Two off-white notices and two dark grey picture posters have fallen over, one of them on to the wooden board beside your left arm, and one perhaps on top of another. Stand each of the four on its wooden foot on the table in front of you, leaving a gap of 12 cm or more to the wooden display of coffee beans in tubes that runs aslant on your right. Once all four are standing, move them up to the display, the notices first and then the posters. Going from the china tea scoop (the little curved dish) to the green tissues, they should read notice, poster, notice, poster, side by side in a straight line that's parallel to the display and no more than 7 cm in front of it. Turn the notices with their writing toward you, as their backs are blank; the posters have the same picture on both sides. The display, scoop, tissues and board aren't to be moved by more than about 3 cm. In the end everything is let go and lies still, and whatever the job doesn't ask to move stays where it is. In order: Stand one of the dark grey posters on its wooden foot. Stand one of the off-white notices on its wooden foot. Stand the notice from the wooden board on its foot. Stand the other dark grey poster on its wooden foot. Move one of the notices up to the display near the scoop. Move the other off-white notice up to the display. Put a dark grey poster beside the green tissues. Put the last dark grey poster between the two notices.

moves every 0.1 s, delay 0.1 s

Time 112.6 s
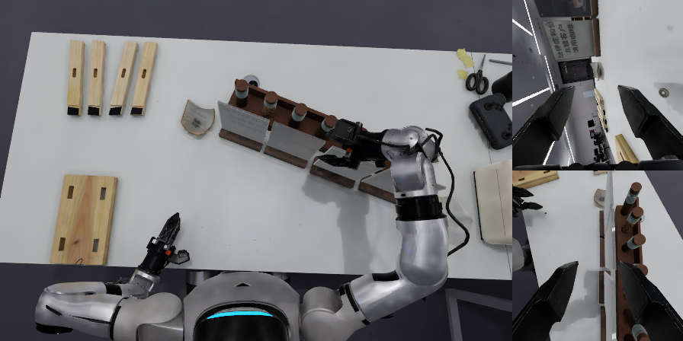C578 R539649299443579523537500593050e565614242 L457691265538520590486598484056e416645224

done
